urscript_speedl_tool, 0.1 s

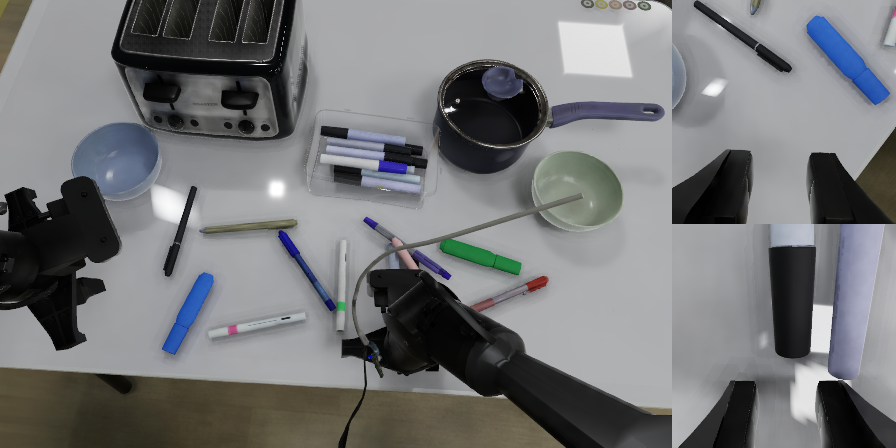R 85 679 118, 0 100 0, 100 0 1, 27. L -274 508 181, 4 95 31, 38 27 -89, 25. Camera 692, 0 91 42, 100 0 0

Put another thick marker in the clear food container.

speedl(in_tool([0.079, -0.003, -0.004, 0.00, 0.00, 0.00]), a=5) # right
rq_move(177) # right
speedl(in_tool([0.000, 0.000, 0.000, 0.00, 0.00, 0.00]), a=5) # left
rq_move(179) # left
